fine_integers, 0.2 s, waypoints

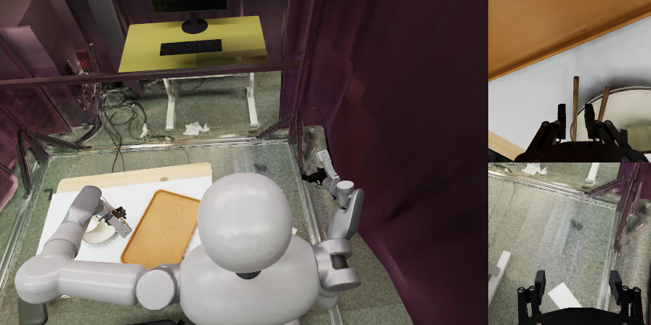R 462 -329 162, 77 22 -60, 27 -96 -1, 69. L 373 531 80, 14 -5 -99, -66 74 -13, 20. Camera -161 12 1260, 54 -4 -84, -11 -99 -2
46183,-32941,16229,-26747,-3628,-13333,6940,37329,53107,8030,-10759,28288,-1398,1976

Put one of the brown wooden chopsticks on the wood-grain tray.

46183,-32941,16229,-26747,-3628,-13333,6940,37326,53093,6698,-10800,28273,-1386,1926
